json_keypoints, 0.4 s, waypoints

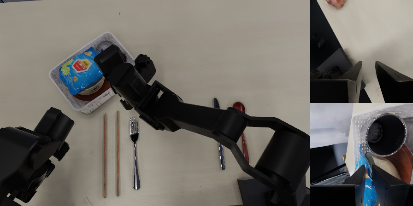R 413 73 116, 74 46 -48, -43 -22 -87, 9. L 156 276 145, -10 43 -90, 75 -57 -35, 19. Camera 122 -5 769, 26 -4 -96, -17 -99 0
{"right": {"points": [324.0, 17.1, 173.9, 419.4, 75.7, 128.5, 407.0, 69.5, 103.4]}, "left": {"points": [167.8, 225.0, 253.4, 170.1, 265.2, 138.7, 141.3, 287.1, 152.3]}}

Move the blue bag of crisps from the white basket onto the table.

{"right": {"points": [323.9, 16.7, 191.3, 418.9, 75.2, 145.1, 407.0, 69.2, 121.3]}, "left": {"points": [167.9, 225.0, 253.3, 170.3, 265.2, 138.5, 141.0, 287.3, 152.4]}}
